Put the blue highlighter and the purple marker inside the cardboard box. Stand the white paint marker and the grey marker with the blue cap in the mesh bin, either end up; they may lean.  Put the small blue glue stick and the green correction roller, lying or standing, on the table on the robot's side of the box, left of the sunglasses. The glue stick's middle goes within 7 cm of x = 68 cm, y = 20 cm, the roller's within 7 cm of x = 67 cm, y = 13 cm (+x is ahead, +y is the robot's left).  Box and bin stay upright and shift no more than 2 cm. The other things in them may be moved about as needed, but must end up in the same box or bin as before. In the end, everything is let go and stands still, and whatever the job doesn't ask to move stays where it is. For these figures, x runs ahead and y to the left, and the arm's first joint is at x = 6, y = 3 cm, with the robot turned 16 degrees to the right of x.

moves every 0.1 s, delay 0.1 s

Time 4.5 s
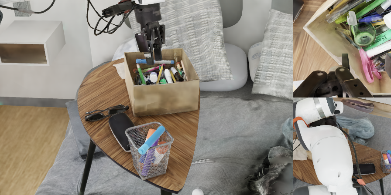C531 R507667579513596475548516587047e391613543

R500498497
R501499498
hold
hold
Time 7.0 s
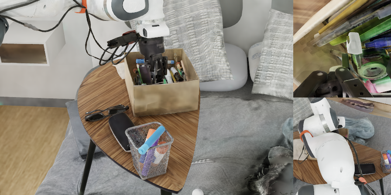C531 R508691575510595472547521586047e394616541

R499503500502503498460
R499503500502503498460
R498502500502502498460
R497502498501502499460
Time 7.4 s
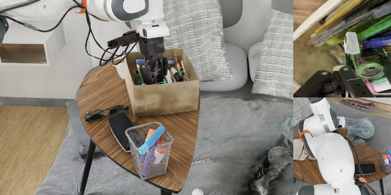C531 R509691575511596472547519586040e394616541

R497502498501502499460
R497502498501502500460
R497502498
R497502498
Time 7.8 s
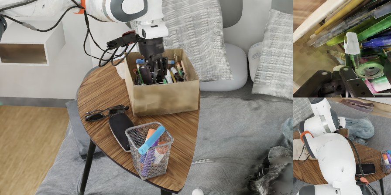C531 R508691575512596474548518586040e393615540

R498502499
R498502499
R497496501
R497491502
R495478506
R494466509
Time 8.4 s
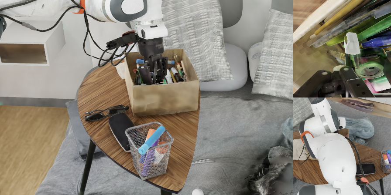C531 R508691575512596474549517585040e393614540

R492447514
R490431518499499501466
R492443517499498501468
R493463515500498502468
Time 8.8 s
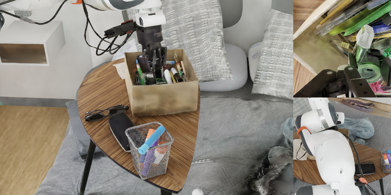C531 R507678577513595473551517584032e392613541

R495483511500497503468
R498494507500497504490
R499496506500497504490
R499496506501497503490
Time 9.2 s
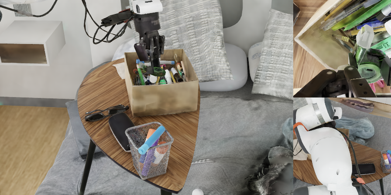C531 R505675578512595472552518584032e391612542

R502494507501497502490
R505492505
R507489503
R507488501
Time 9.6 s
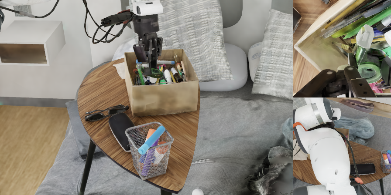C531 R504676580510596472549520585032e391613544

R506490499
R503494499
R501498499
hold
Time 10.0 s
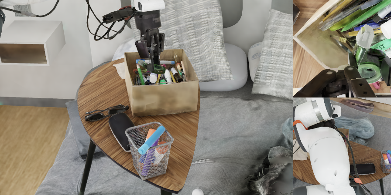C531 R506673580511596473549518585032e392614544

R499502500
hold
hold
hold
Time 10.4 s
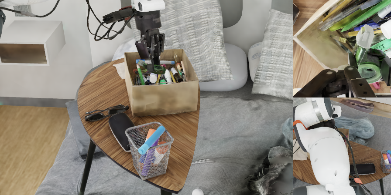C531 R506674580511596473549518585032e392614544

hold
R490488502500502497490
R480476504500504495490
R465477507501506493490
R453481509501507492490
R444489507500507491490
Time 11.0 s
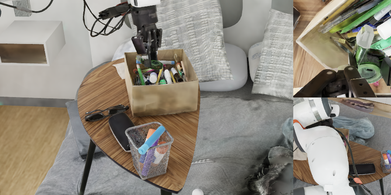C531 R502669584514596474553515584032e387608543

R451495500500506493490
R450505497500506493490
R450512497500506493490
R447518499500507492490
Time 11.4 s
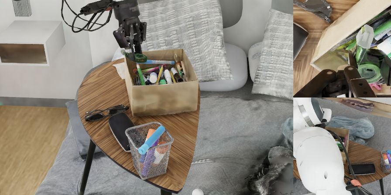C531 R490668587518594473558512581032e376597541

R455515498500505493490
R456518499501505492490
R458520498501506491490
R456525499501506491490
